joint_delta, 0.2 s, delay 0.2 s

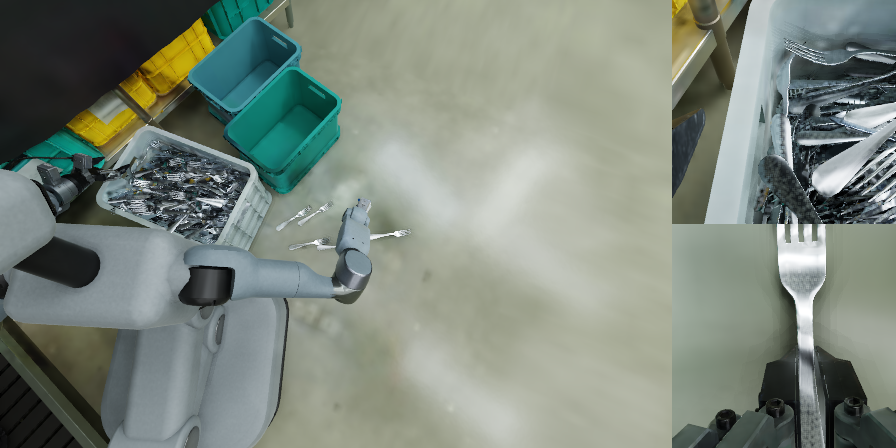R joints -56 30 -17 63 93 -25 13, 336 -575 17, 25 -12 -96, -41 -91 1, 9. L joints 105 -46 -57 -126 -45 36 7, 415 339 374, 78 -20 -60, -24 -97 1, 101. Camera -36 -482 1365, 25 1 -97, 5 -100 0

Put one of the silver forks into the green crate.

R485451516581542489547491
